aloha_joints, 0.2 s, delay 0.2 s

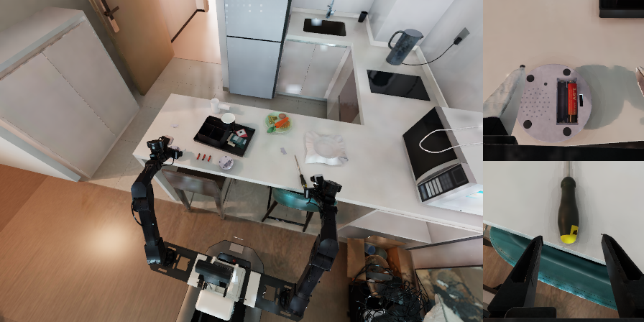R joints -5 127 -103 21 21 -18, 538 -317 75, 70 30 -64, 39 -92 -1, 55. L joints 19 133 -103 8 -14 15, 561 484 85, 85 2 -53, -3 -100 -7, 101. Camera 26 -81 1023, 51 14 -85, 28 -96 0
[0.340, 2.318, -1.804, 0.143, -0.251, 0.267, 1.00, -0.087, 2.222, -1.801, 0.375, 0.364, -0.320, 0.54]

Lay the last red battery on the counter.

[0.349, 2.328, -1.724, 0.062, -0.242, 0.281, 0.30, -0.086, 2.231, -1.813, 0.392, 0.367, -0.321, 0.54]
